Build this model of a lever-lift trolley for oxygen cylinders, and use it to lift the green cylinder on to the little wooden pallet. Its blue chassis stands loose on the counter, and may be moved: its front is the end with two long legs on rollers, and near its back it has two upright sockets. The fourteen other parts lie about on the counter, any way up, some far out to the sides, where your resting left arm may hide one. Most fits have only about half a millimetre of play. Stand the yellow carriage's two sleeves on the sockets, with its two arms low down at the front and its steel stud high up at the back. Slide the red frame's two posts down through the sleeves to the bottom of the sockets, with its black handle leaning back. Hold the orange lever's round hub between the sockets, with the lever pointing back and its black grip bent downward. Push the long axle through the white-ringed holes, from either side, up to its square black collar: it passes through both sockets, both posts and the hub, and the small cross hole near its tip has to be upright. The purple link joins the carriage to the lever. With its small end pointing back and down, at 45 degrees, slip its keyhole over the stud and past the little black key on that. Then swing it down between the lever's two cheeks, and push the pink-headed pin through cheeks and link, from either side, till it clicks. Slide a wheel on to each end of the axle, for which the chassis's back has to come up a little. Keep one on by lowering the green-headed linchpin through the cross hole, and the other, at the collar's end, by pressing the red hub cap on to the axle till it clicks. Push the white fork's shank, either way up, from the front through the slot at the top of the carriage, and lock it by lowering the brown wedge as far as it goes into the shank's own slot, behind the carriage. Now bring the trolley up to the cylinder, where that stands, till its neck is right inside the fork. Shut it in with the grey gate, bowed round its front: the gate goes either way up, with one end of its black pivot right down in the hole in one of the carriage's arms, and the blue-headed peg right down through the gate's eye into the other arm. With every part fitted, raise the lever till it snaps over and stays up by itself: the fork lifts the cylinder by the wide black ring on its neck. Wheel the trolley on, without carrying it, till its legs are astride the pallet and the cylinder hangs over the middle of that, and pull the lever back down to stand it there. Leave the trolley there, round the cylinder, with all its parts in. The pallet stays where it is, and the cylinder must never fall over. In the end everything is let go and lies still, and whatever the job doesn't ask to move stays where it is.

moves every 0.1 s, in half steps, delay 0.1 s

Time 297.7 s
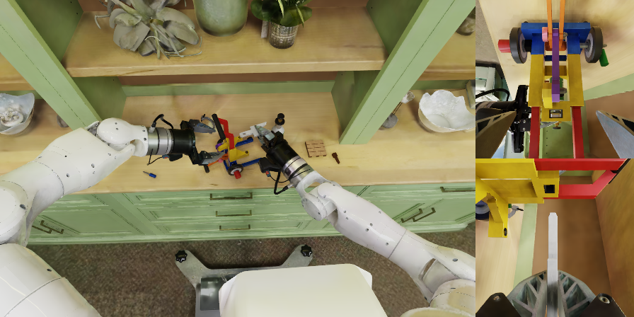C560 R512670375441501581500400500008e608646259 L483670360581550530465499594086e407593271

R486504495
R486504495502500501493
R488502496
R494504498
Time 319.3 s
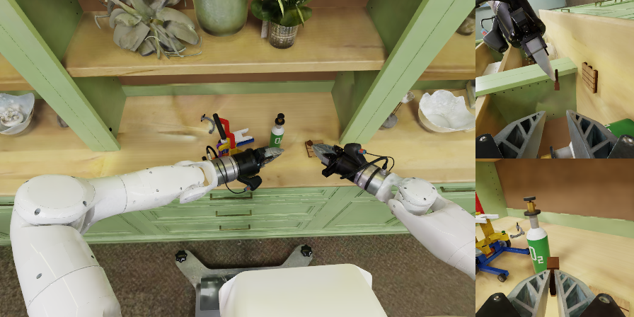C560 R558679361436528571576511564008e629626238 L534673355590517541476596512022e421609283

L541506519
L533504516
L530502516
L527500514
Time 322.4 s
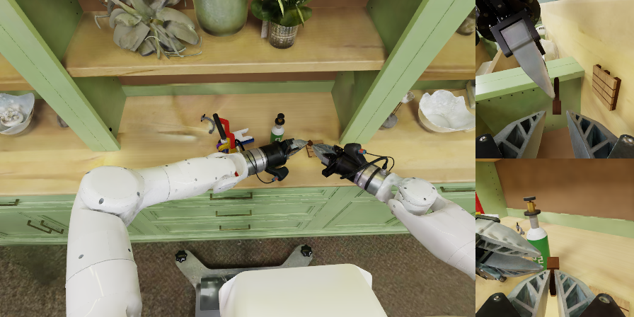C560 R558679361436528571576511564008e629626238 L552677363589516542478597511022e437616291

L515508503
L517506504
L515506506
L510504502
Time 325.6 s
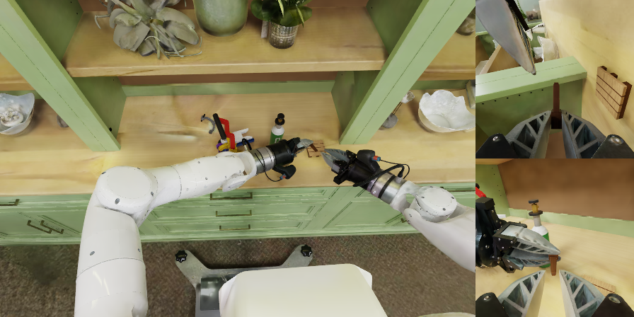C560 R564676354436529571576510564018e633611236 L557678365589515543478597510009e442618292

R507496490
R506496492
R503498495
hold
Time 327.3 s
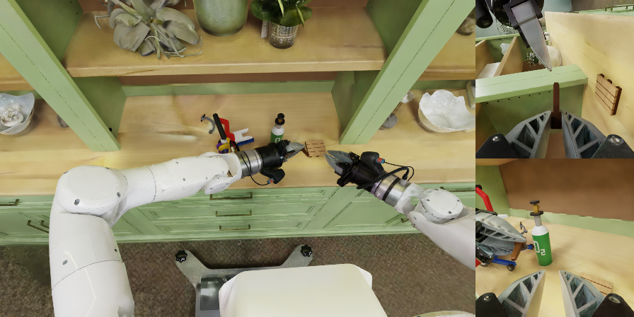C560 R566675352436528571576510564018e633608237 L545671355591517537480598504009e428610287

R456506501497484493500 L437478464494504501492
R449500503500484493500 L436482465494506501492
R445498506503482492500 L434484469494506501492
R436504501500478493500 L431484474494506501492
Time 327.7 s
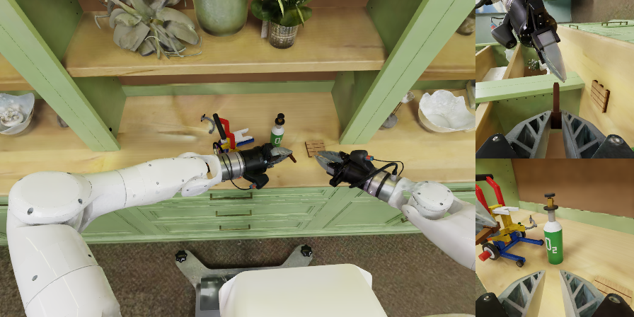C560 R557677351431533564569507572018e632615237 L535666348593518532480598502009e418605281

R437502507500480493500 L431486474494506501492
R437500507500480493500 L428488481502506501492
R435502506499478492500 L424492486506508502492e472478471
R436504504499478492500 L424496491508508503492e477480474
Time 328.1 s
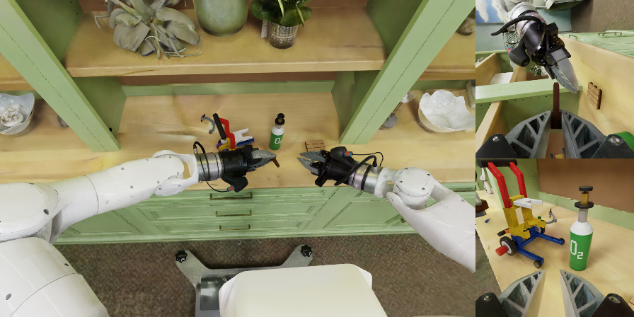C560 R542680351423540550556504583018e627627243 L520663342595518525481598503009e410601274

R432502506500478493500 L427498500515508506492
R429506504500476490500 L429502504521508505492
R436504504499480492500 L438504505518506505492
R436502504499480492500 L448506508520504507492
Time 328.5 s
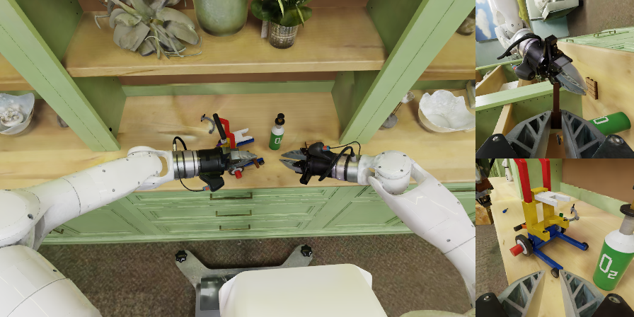C560 R530681351419545539544502590018e622634251 L509661342596518521479596516009e406599270

R432508504500476490500 L455504508524504507492
R437504503500478493500 L462504510521502505492
R468500504500490497500 L462506513524504507492
R492500504 L461508514530504509492
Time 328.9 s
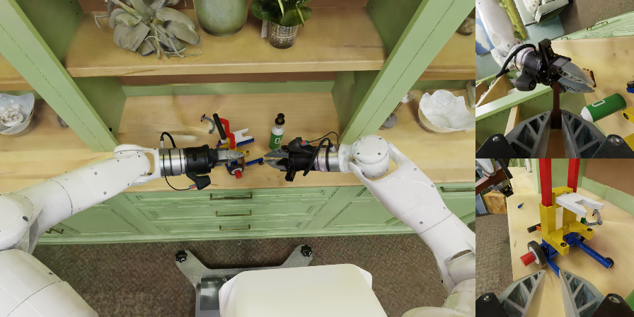C560 R518682351417549526530500595018e615638260 L500661344596518521476590535009e405599269

R502504501 L463508515533504508492
L466510513533504508492
L471508517532504510492
L477504516532504510492
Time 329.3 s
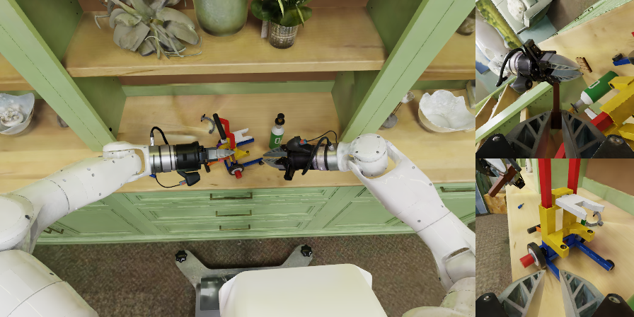C560 R518682352417549526530500595018e615638261 L493662347596519522472577558009e405600269

L480502518533502508492
L483502517533502508492
L487498518533502508492
L491494520533502508492
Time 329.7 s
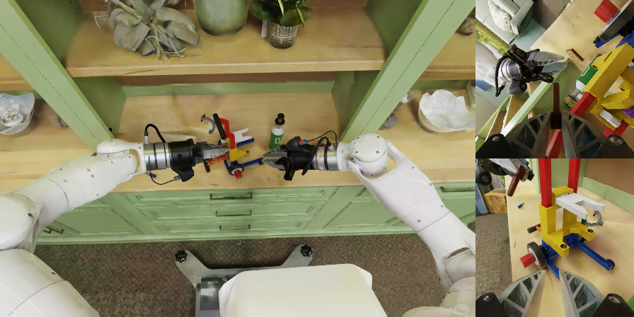C560 R518682352417549526530500595018e615638261 L489662351595519525468558575009e406600269

L492494521534502511492e508494510
L492494521534502511492e509492511
L494498523534502511492
L496500524534502511492
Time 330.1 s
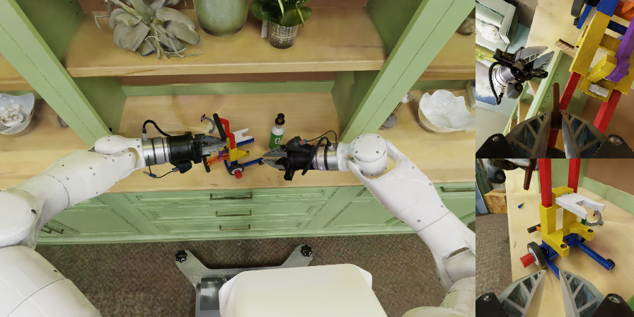C560 R518682352417549526530500595018e615638261 L488660356594519528467534588009e407600271

L500498522529502511492
L501496520523502509492
L500494517520500507492
L499496512512500504492
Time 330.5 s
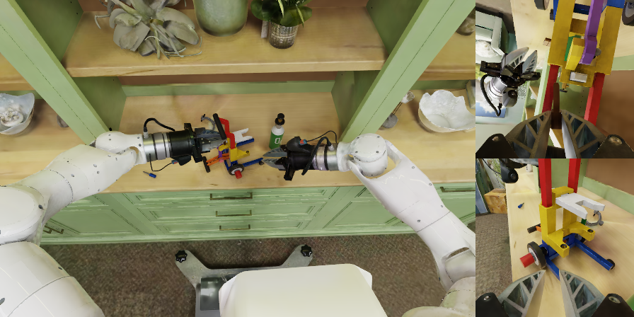C560 R518682352417549526530500595018e615638261 L488660359593520530466517593009e408600272

L501494508510500502492
L504492512515500503492
L502492514517500504492
L502492514517500504492
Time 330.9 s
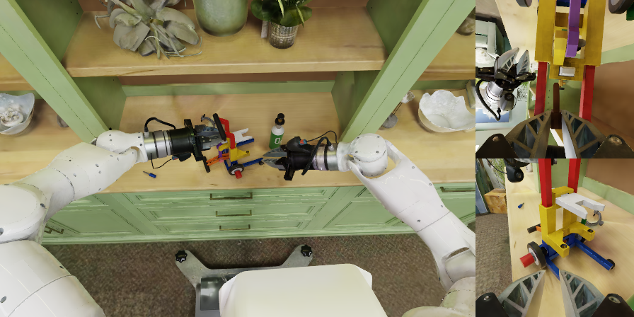C560 R518682352417549526530500595018e615638261 L489659361593519532467505594009e409600273

L502494511510500502492
L501496506
L500498503
hold
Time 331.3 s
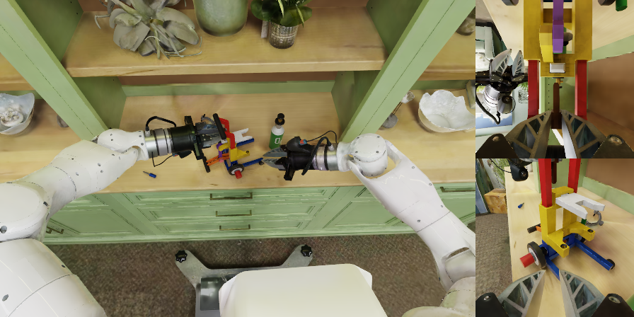C560 R518682352417549526530500595018e615638261 L489658362593519533467501594009e409600274

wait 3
L500504503
L500508503
L502506501
hold
hold
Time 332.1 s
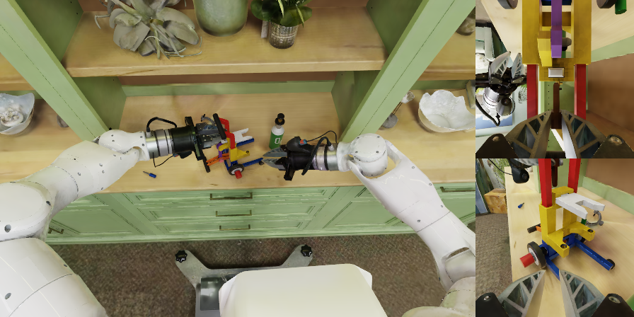C560 R518682352417549526530500595018e615638261 L489659363593519533467500594009e410600274

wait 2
L500504500
L500508500
L500512500
L500510500
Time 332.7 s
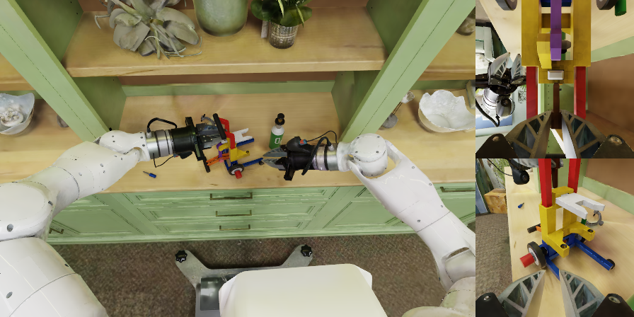C560 R518682352417549526530500595018e615638261 L489660363592519533466500594009e410601275

L500510500
L500510500
L501510498
L501510498
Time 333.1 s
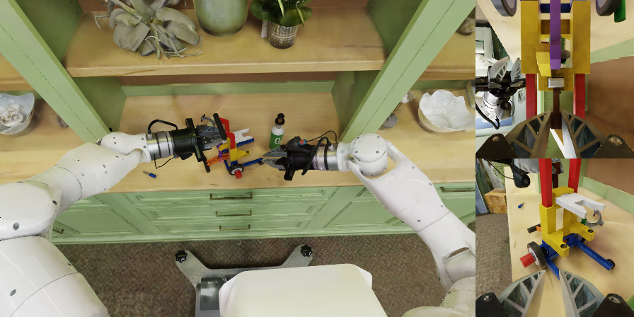C560 R518682352417549526530500595018e615638261 L489662363593519533466500594009e411602275

L500506500
hold
hold
hold
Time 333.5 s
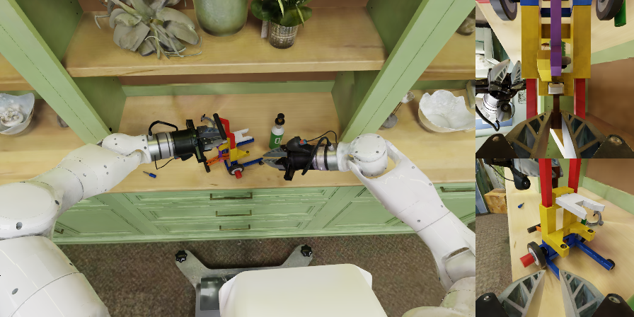C560 R518682352417549526530500595018e615638261 L489663363593519533466500594009e411603275

hold
L500506500
L500510500
L500514500
L503512500
L501506498499500502492
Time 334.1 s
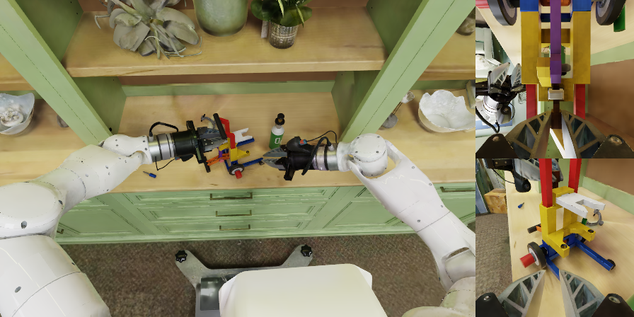C560 R518682352417549526530500595018e615638261 L489665363593518533467500594009e411604276

L500502500
hold
hold
hold
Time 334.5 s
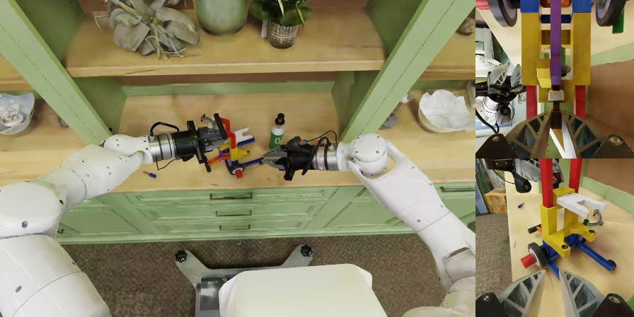C560 R518682352417549526530500595018e615638261 L490665363593519533467500594009e412604276

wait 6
L498502499500500500514
L498502499500500500508
L498502499500500500505
hold
hold
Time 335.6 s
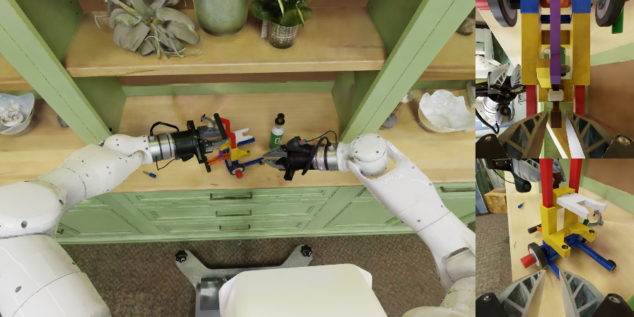C560 R518682352417549526530500595018e615638261 L489665363592519533466500594017e411603276

hold
L489500495
L477496491
L480496493
L486494495
L487494494
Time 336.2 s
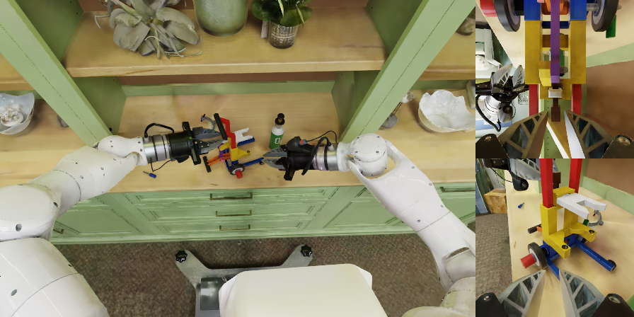C560 R518682352417549526530500595018e615638261 L486665361592519533466501594017e410603274

L486494495
L486494495
L488494496
L488496496
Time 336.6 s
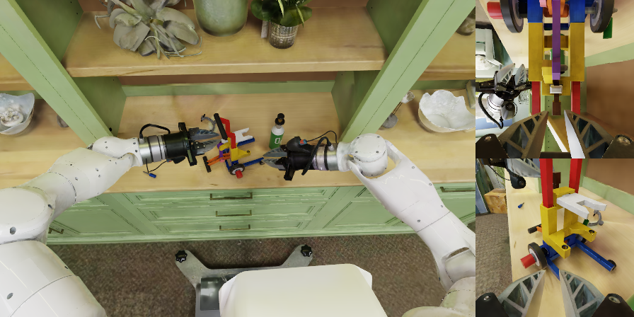C560 R518682352417549526530500595018e615638261 L483664360592519533466501594017e409603273

L488496496
L493496500
L497496500
L500496503
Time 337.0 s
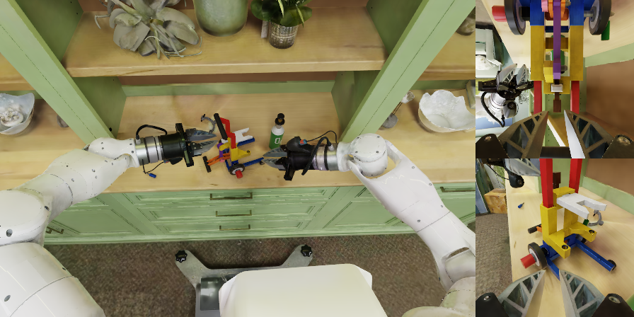C560 R518682352417549526530500595018e615638261 L481664360592519533466501594017e408603272

hold
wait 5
R530506506500508500500 L506514502499500504540
R558512511500516500500 L512532504498500506540
R548510509500512497500 L509526501498500503540
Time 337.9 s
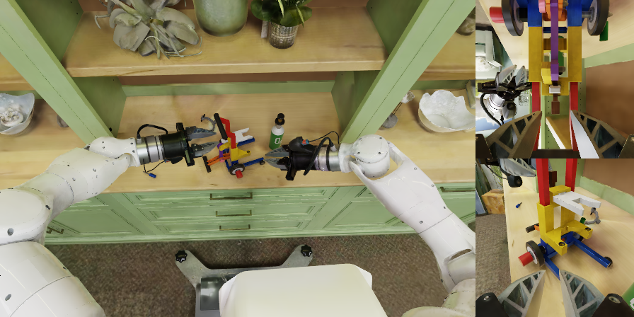C560 R522683353418549529534500594018e616637260 L482665361592521533466500594040e409603273

R545510505498510499500 L507532500497500505537
R558508508502514501500 L510538502497500508525
R570514512500518500500 L514542500497500508510
R566516510500518500500 L508526499
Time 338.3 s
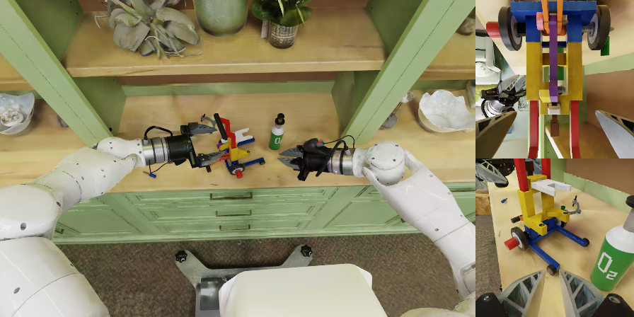C560 R535686355422550538544501590018e621634254 L485672362591525533466500594086e411604275

R565514511500518500500 L501512498
R563514507498516499500 L498506499
R540508506500510500500 L500506497
R533506506500508500500 L500506497
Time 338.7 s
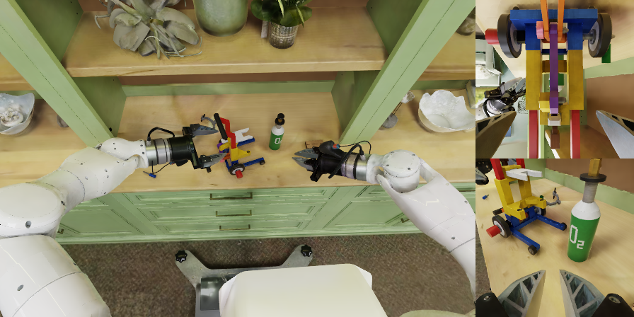C560 R546688357426550546553500585018e624631249 L485672362591526533466500594086e411604276

R533506506500508500500 L500506497
R536506508501508498500 L500506497
R528506505500508500500 L500504497
R522504503500506500500 L500504497
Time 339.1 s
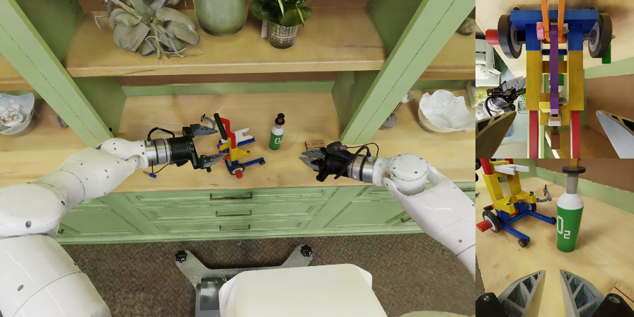C560 R551689357429550549557500582018e625630247 L485673362591526533466500594086e411604276

R518504503500504500500 L500504497
R517502504500504500500 L500504497
R517502504500506500500 L500504497
R517502504
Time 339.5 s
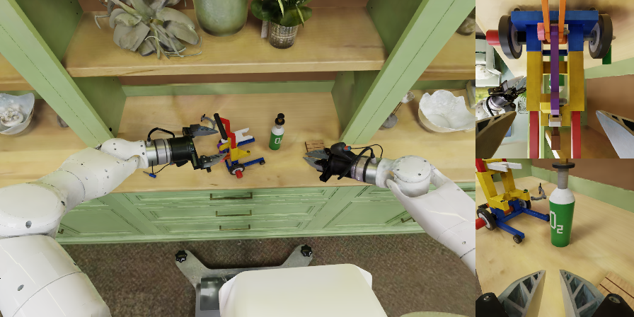C560 R554690358430550551559501581018e625630246 L485673361591526533466500594086e411604276

R513502502500504500500
R508500503
R503498502
hold
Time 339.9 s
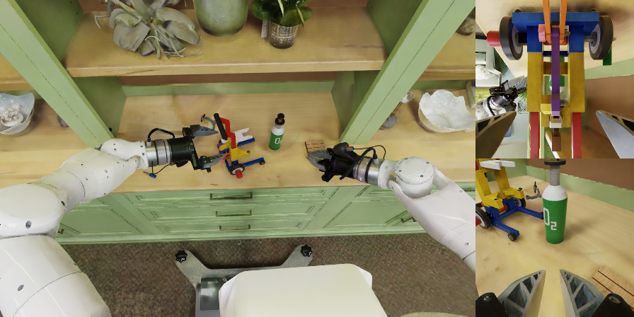C560 R556690358431550553561501579018e626629245 L485673361591526533466500594086e411604276

hold
hold
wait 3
L517504507
L529508511
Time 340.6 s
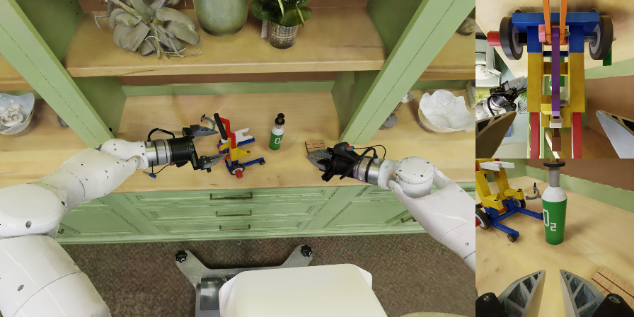C560 R556690359431550553561501579018e626629245 L485674362591526533466500594086e412605276

L530506509
L525502510
L522500510
L520500509
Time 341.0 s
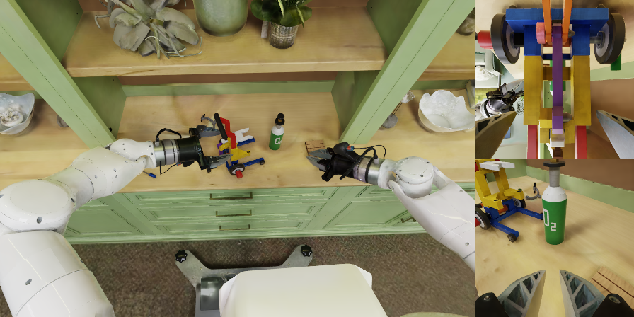C560 R556690359431550553561501579018e626629245 L490676363591527532466500594086e414606278

L518498510
L513494509
L513492509
L515494510
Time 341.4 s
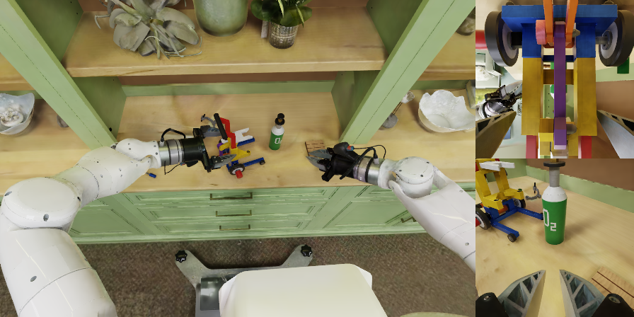C560 R556690359431550553561501579018e626629245 L493677363591527532466500594086e416606280

L519496511
L513494509
L507492507501500498460
L503490507501500498460
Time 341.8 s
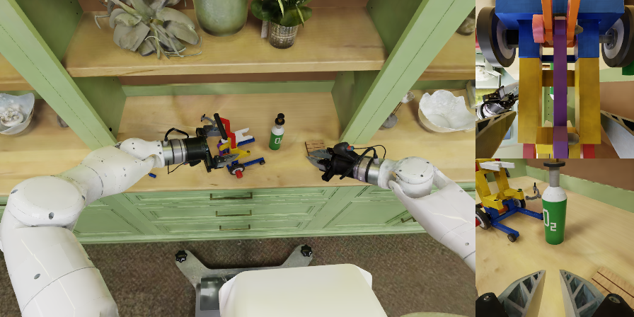C560 R556690359431550553561501579018e626629245 L494677364591527532466500594073e417607280

L504490505501500498460
L505490503501500498460
L505490503501500498460
L505492503501500498460
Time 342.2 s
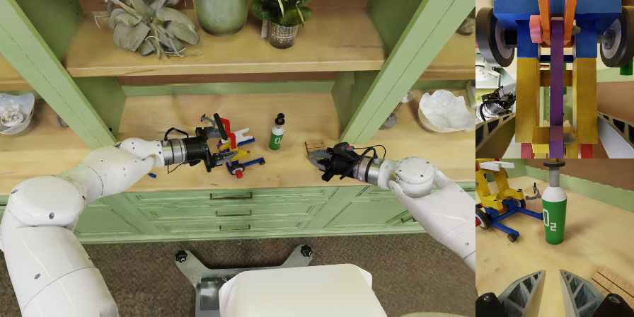C560 R556690359431550553561501579018e626629245 L494677364591527532466500594071e417607280

L505492503
L505490503
L505490503
L505490503
L505492503
L505492503
L505492503
L505492503
L504492505
L502494504
L500496503
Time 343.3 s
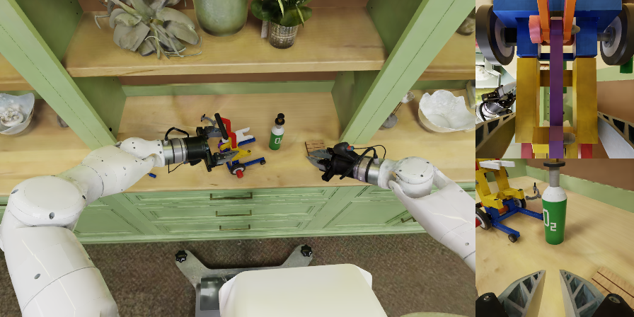C560 R556690359431550553561501579018e626629245 L495677365591526532466500594071e417607280

L500496503
L500496503
L500496503
L500496503
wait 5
L509500504
L521500508500496500490
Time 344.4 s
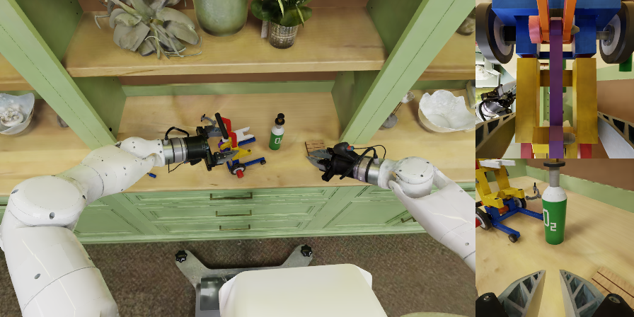C560 R556690359431550553561501579018e626629245 L495676365591526532466500594071e417607281

L534500514500494500490
L542500513500496500490
L546502515
L546502515
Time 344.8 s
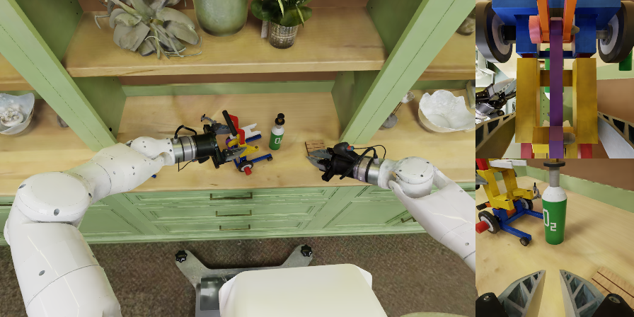C560 R556690359431550553561501579018e626629245 L503676368590526536463500593071e420607283

L529500511500498500490
L524502507
L523504506
L524502507500504500490
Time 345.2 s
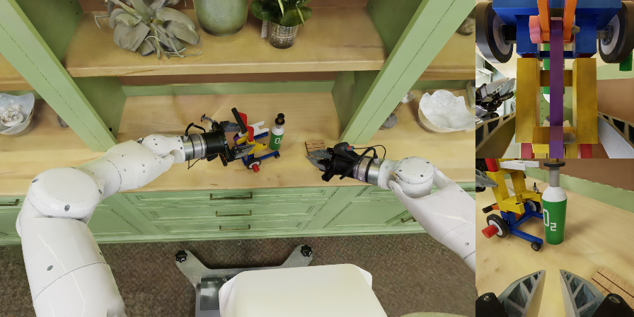C560 R556690359431550553561501579018e626629245 L508676370589526537462500593071e423607285

L520502507
L512502504
L510502502
L512504504
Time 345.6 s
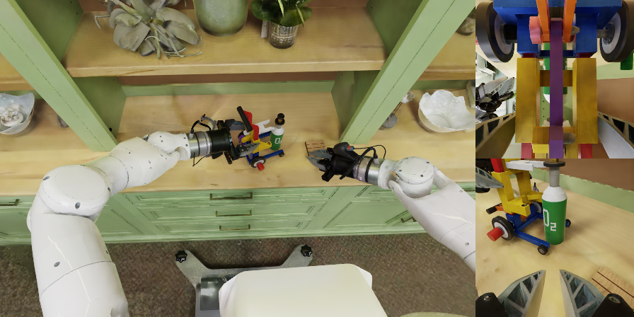C560 R556690359431550553561501579018e626629245 L512676372590526535464500593071e426608287

L514502505500502500490
L514502505
L508502503
L506504499
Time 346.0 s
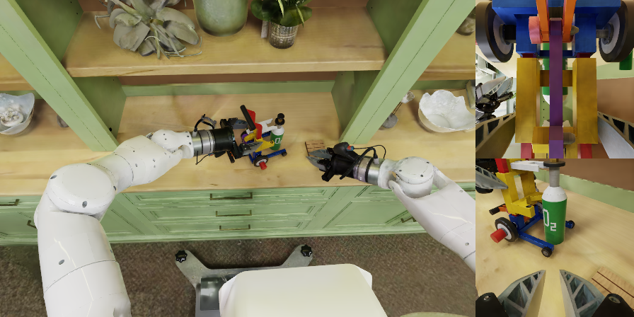C560 R556690359431550553561501579018e626629245 L515676373590526534465500594071e428609287

L501504498
hold
hold
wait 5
L506502502500502500490
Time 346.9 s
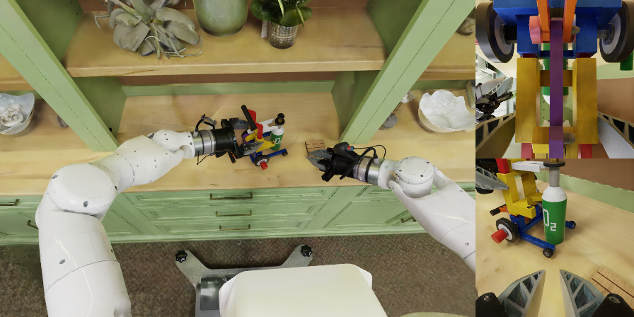C560 R556690359431550553561501579018e626629245 L515676373590526534464500593071e428609288

L512500504
L517498507500504500490
L517496507
L517496507
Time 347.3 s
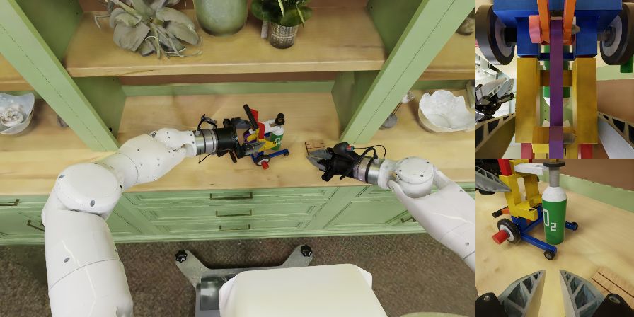C560 R556690359431550553561501579018e626629245 L517677373591526532466500594071e430610288

L511496505
L508496506
L508498506
L507496505
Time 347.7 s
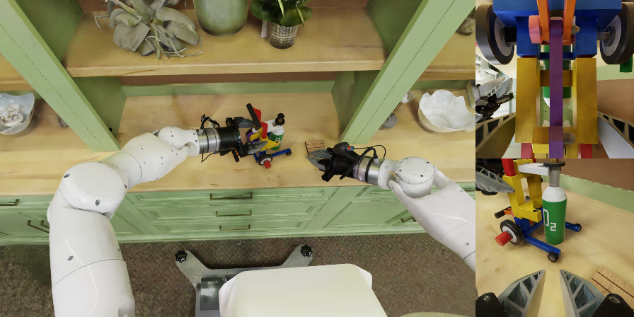C560 R556690359431550553561501579018e626629245 L519677374591526532467500594071e431610289

L503496502
L500498503
L500496503
L500496503
L500496503
L500496503
L500496503
L500496503
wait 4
L506500502500498500490
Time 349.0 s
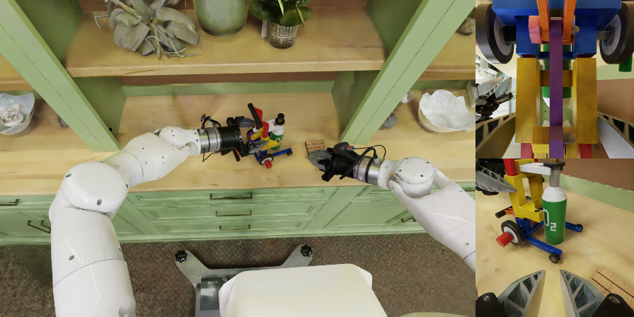C560 R556690359431550553561501579018e626629245 L519676374591526532466500594071e432610289

L509502504
L512502504
L510502502
L510502502
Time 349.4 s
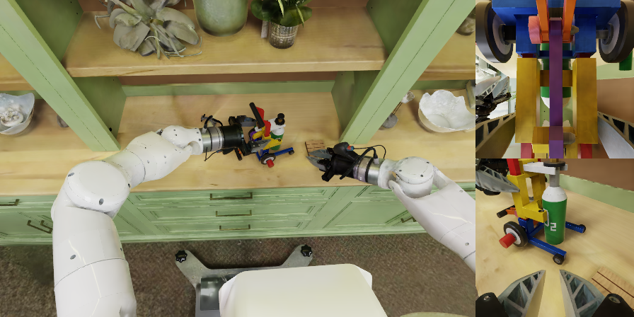C560 R556690359431550553561501579018e626629245 L521676375591526533466500594071e433610290

L510502502
L506502502
hold
hold
